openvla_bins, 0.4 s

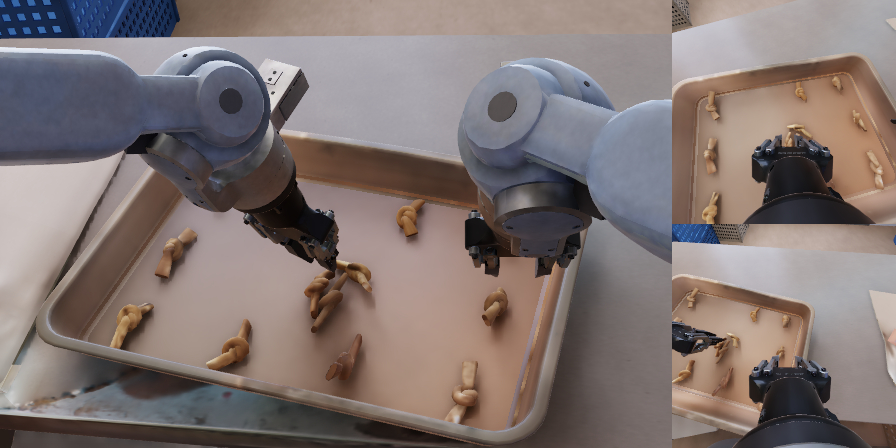R 168 43 815, 15 34 93, 99 -1 -15, 34. L -16 39 927, 29 44 85, 84 30 -45, 28. Camera 705, -11 -72 -69

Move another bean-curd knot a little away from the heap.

128 128 128 128 128 128 86 129 131 132 128 128 128 66
